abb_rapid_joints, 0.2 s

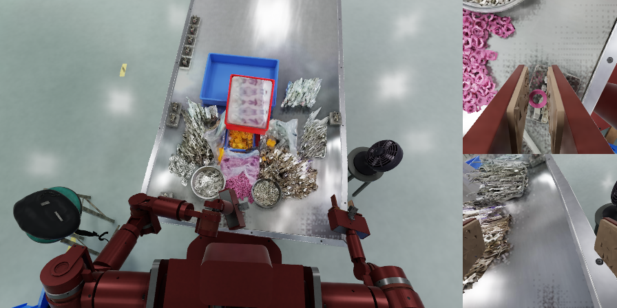R joints 60 -77 -73 -116 38 24 0, 330 -424 81, 91 -2 -41, -16 -93 -32, 74. L joints 37 99 -8 -102 -45 92 -29, 271 -16 82, 12 -32 -94, -94 -33 -1, 10. Camera 79 4 1167, 37 3 -93, 5 -100 -1
T_ROB_R: MoveAbsJ [59.5,-76.8,-72.6,-115.6,38.4,24.2,0.4], vmax, fine, tool0;
T_ROB_R: g_MoveTo 73.9;
T_ROB_L: MoveAbsJ [37.2,99.0,-8.0,-102.0,-44.6,92.1,-29.3], vmax, fine, tool0;
T_ROB_L: g_MoveTo 10.1;

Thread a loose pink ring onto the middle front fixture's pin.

T_ROB_R: MoveAbsJ [59.7,-76.8,-72.1,-116.1,38.4,25.0,0.5], vmax, fine, tool0;
T_ROB_L: MoveAbsJ [38.8,98.8,-8.2,-106.9,-43.2,95.4,-32.3], vmax, fine, tool0;
T_ROB_L: g_MoveTo 0.0;
